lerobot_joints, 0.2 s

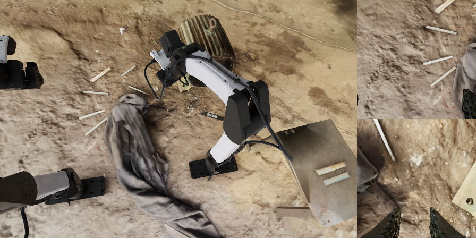R joints 22 94 77 -49 -3 -11, 356 -114 156, 35 19 -92, 54 -84 4, 29. L joints 12 77 99 -85 6 11, 272 307 320, 46 0 -89, -1 -100 -1, 94. Camera -103 -22 778, 40 -16 -90, -18 -98 10
{"right_j1.pos": 21.7, "right_j2.pos": 93.9, "right_j3.pos": 76.8, "right_j4.pos": -49.3, "right_j5.pos": -2.6, "right_j6.pos": -11.1, "right_grip.pos": 31, "left_j1.pos": 12.0, "left_j2.pos": 77.0, "left_j3.pos": 99.3, "left_j4.pos": -85.0, "left_j5.pos": 5.7, "left_j6.pos": 10.9, "left_grip.pos": 100}

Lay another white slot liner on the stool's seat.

{"right_j1.pos": 23.2, "right_j2.pos": 103.0, "right_j3.pos": 80.1, "right_j4.pos": -42.6, "right_j5.pos": -4.7, "right_j6.pos": -17.9, "right_grip.pos": 31, "left_j1.pos": 12.0, "left_j2.pos": 77.0, "left_j3.pos": 99.3, "left_j4.pos": -85.0, "left_j5.pos": 5.7, "left_j6.pos": 10.9, "left_grip.pos": 100}
